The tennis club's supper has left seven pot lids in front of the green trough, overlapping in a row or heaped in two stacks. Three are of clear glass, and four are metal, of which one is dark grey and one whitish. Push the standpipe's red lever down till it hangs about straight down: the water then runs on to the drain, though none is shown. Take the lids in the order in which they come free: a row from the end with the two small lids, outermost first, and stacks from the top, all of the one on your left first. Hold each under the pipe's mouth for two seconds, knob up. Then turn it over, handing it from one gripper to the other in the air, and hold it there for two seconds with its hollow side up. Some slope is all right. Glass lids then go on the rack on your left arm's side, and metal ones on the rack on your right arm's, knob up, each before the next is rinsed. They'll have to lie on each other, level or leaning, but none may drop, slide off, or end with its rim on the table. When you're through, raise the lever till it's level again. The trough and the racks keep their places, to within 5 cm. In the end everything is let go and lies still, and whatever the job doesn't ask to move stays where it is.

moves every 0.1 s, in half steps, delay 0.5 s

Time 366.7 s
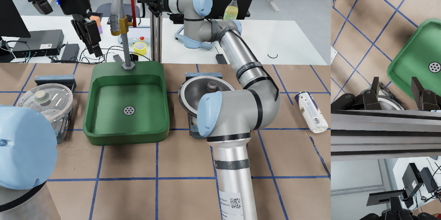C552 R478615486426527562520596483000 L451607379523593473440536571046

R466498498
R440496486
R420498475
R434498443
R457498416
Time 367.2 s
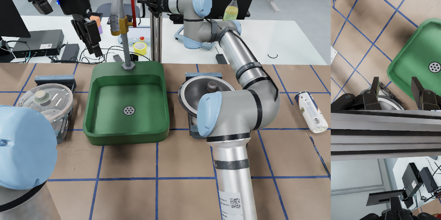C552 R478615486426527562520596482000 L451607379523593473440536571046

R481506392
R495508376
R501530372
R505548374
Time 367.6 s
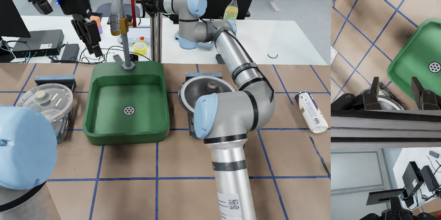C552 R472615484426527562520596483000 L451607379523593473440536571046

R507568388
R507584398
R507586420
R504582438
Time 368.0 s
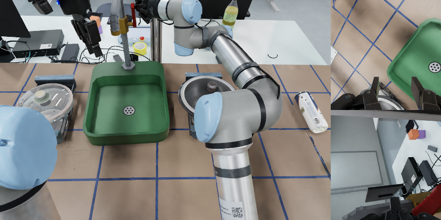C552 R469616474426527562520596482000 L451607379523593473440536571046

R504558460
R502536476
R504506486502500500540
R508488492500500500540
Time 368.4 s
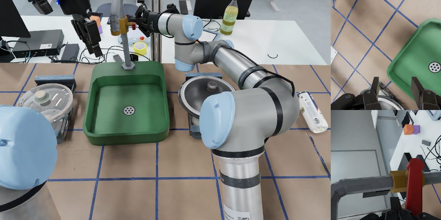C552 R469624460426527562520596482000 L451607379523593473440536571046

R536484492500500500540
R566482493500500500540
R500500500500500500537
R500500500500500500523
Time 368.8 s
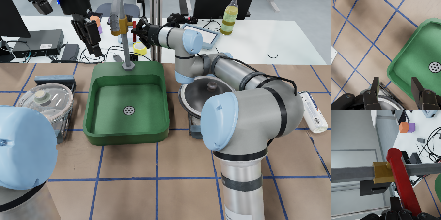C552 R470632454426526562520596483000 L451607379523593473440536571046

R502502502498500500511
R502502500498500500510
R502500504
R502492508
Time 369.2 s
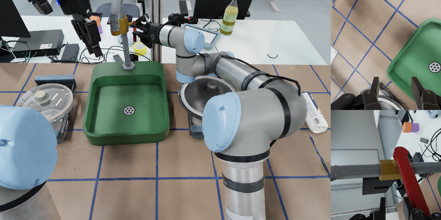C552 R470628453426524562520597485032 L451607379523593473440536571046

R502482508
R502480506
R502480504
R502482504
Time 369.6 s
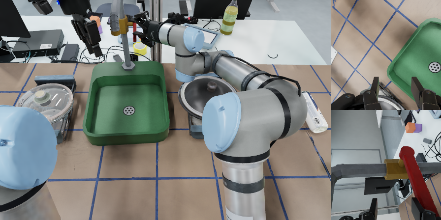C552 R470626453426523563519597487049 L451607379523593473440536571046

R504484502
R504488502
R504490502
R502494502
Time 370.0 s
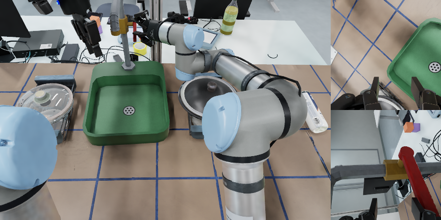C552 R470626454426525562520597485049 L451607379523593473440536571046

R500496500
hold
hold
hold
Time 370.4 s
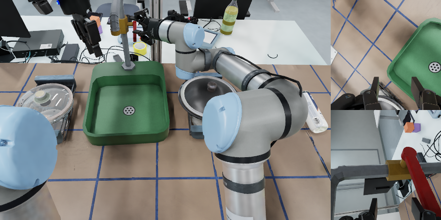C552 R470624454426525562520597485049 L451607379523593473440536571046

hold
R512498500
R524494502
R554488498
